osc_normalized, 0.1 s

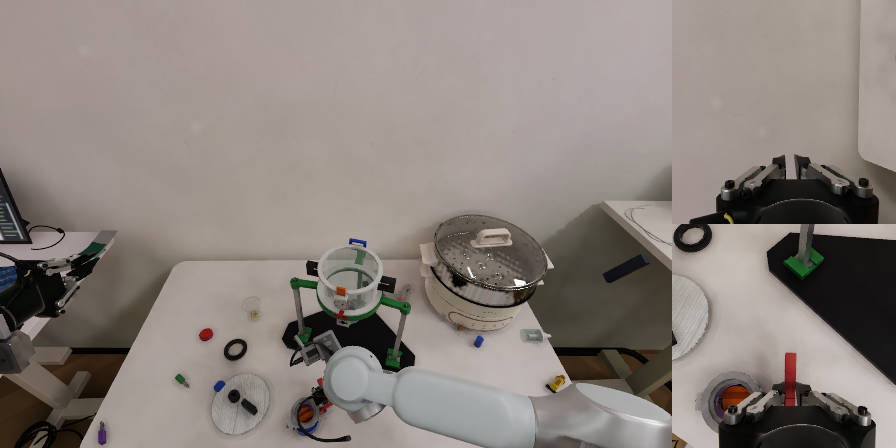R 411 27 45, 27 19 -94, 50 -87 -3, 12. L 475 424 439, 94 1 -34, -34 0 -94, 11. Camera 100 -9 833, 76 2 -65, 2 -100 -1

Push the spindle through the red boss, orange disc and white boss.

[-0.005, 0.003, -0.009, -0.057, 0.093, -0.010, 1.00, 0.000, 0.000, 0.000, 0.000, 0.000, 0.000, 0.76]
